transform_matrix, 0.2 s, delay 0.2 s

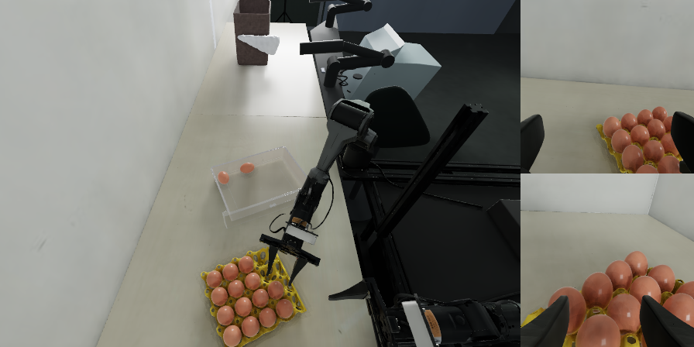R 290 179 104, 35 91 -23, 94 -33 11, 52. L 185 309 224, 99 8 -12, 9 -99 5, 98. Camera 330 399 736, 3 -66 -75, -100 -5 0
right matrix: -0.023 0.936 0.351 0.290 0.251 -0.335 0.908 0.179 0.968 0.109 -0.227 0.104; gripper: 0.052
left matrix: 0.119 0.089 0.989 0.185 0.063 -0.995 0.082 0.309 0.991 0.052 -0.124 0.224; gripper: 0.098

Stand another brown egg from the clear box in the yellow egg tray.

right matrix: 0.100 0.895 0.435 0.284 0.486 -0.425 0.763 0.133 0.868 0.135 -0.477 0.137
left matrix: 0.119 0.088 0.989 0.185 0.063 -0.995 0.081 0.309 0.991 0.053 -0.124 0.224
